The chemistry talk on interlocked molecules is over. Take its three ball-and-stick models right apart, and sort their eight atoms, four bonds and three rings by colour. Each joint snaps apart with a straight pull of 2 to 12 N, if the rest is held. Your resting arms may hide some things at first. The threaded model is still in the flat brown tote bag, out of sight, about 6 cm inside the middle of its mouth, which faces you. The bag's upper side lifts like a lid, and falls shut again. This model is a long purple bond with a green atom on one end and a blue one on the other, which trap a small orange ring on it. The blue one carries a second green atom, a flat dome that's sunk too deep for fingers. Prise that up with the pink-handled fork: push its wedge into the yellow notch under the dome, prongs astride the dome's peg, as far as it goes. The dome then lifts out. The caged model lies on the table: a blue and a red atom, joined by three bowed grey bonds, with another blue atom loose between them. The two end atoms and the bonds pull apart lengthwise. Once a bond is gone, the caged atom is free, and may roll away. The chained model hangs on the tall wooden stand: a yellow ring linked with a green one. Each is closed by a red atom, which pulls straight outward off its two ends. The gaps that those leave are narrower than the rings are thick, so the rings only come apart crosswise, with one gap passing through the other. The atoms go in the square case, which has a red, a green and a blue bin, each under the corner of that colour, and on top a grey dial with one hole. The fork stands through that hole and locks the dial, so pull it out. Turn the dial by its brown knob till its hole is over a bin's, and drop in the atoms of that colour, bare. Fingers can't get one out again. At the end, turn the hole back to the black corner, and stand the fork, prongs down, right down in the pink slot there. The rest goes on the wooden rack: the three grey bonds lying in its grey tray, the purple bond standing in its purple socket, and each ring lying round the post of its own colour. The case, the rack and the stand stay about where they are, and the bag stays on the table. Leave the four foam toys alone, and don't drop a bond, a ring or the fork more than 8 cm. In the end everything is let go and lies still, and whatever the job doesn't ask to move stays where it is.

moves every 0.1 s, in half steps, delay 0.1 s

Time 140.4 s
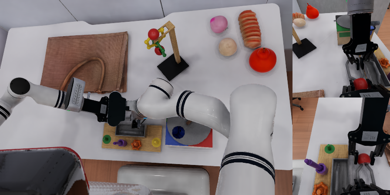C571 R439701281456590501501500600007e520606260 L428697286568573492489500401033e357614247

R525506501 L489506502
R528508502 L487508504
R532510503500500494494 L486508502
R535510503499500493494 L486510502
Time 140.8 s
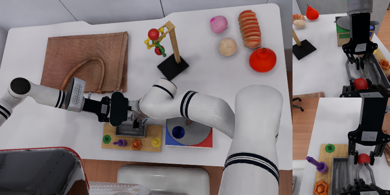C571 R440700281454589501501500600007e522606259 L429696285568573492488500401033e357614247

R538510501499500493494 L483510502
R537512502499500493494 L481510503
R534514502500500492494 L479512503
R532514503499502490494 L479512503
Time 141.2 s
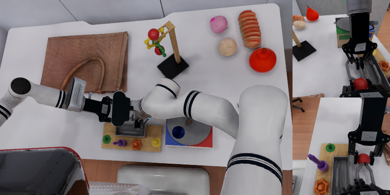C571 R441699281454589501501500600007e524606259 L429696285569572492488500401033e357614247

R532514503500500492494 L479512503
R532514503500500492494 L479512503
R531514502499500493494 L479512503
R531514502498500491494 L480512502
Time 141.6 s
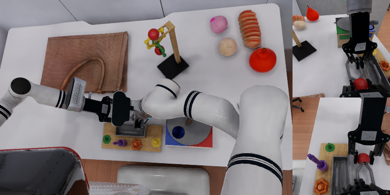C571 R442700281455589501501500600007e524606259 L429696286568573492489500401033e357614247

R520510501 L487508501
R494496503
R494496503
R496498501
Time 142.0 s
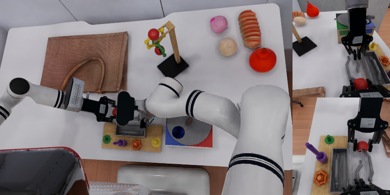C571 R446702281458591500501501600007e524605259 L426698286567574493489500401033e357614247

hold
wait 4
R497472494497500500494
R495444491494502500494
R486452478480504502494
